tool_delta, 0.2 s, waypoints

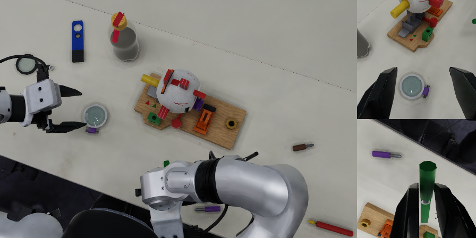R -14 842 61, 10 99 -7, -99 9 -13, 14. L -191 811 234, 80 58 15, 19 -1 -98, 56. Camera 941, 0 97 26, 100 0 0

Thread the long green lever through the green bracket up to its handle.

R479519506500492519486 L499501500499500499501
